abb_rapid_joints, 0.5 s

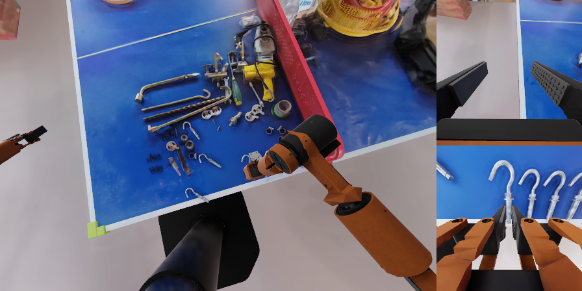R joints 95 -76 -111 -89 15 88 21, 212 -269 39, 1 0 -100, -1 -100 0, 9. L joints -79 -90 104 -101 16 46 -21, 534 384 147, 71 0 -71, 2 -100 2, 72. Torso joints 120. Base. Camera 194 -172 651, 23 -1 -97, -28 -96 -5
T_ROB_R: MoveAbsJ [94.6,-75.8,-111.4,-89.0,15.0,87.8,20.8], vmax, fine, tool0;
T_ROB_R: g_MoveTo 9.0;
T_ROB_L: MoveAbsJ [-78.5,-89.9,103.9,-100.5,15.9,46.1,-20.9], vmax, fine, tool0;
T_ROB_L: g_MoveTo 72.1;
Set_torso [120.0];
Set_base [0.0,0.0,0.0];

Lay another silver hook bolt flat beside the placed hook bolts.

T_ROB_R: MoveAbsJ [94.7,-76.0,-112.3,-84.7,14.8,83.8,20.3], vmax, fine, tool0;
T_ROB_R: g_MoveTo 22.4;
